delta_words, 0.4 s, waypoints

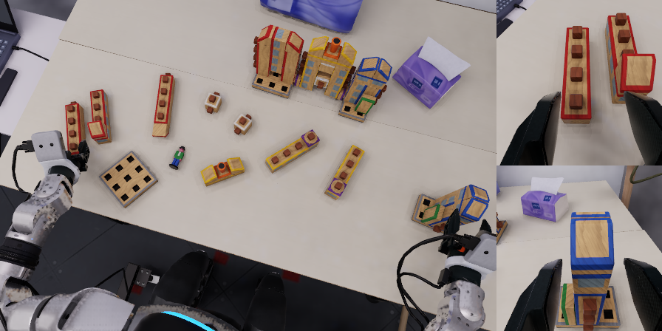R 410 704 107, 38 28 88, 92 1 -40, 48. L -383 780 280, -15 56 81, 98 0 19, 48. Camera 857, 0 96 29, 100 0 0

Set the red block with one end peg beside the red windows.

R right 0 open 1 L left 16 down 15 tipaway 3 tipleft 1 open 1
